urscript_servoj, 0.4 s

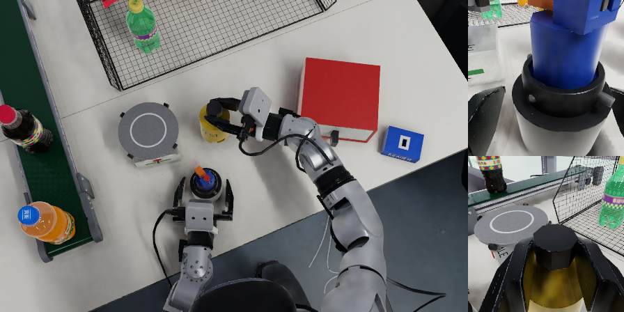R joints -51 -31 28 34 43 0 43, 409 -42 126, 55 83 -10, 83 -55 -4, 30. L joints -3 8 -32 -5 -4 5 18, 301 4 30, 94 -30 -17, -31 -95 -1, 81. Camera 78 4 941, 28 -7 -96, -25 -97 0
servoj([-0.8877, -0.5396, 0.4900, 0.5938, 0.7519, 0.0057, 0.7488]) # right
rq_move(163) # right
servoj([-0.0544, 0.1336, -0.5610, -0.0874, -0.0708, 0.0855, 0.3150]) # left
rq_move(2) # left

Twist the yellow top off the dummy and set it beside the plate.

servoj([-0.9009, -0.4768, 0.5091, 0.7426, 0.7016, -0.1186, 0.8035]) # right
rq_move(255) # right
servoj([-0.0193, 0.1743, -0.5708, -0.2035, -0.0864, 0.1652, 0.2863]) # left
rq_move(0) # left
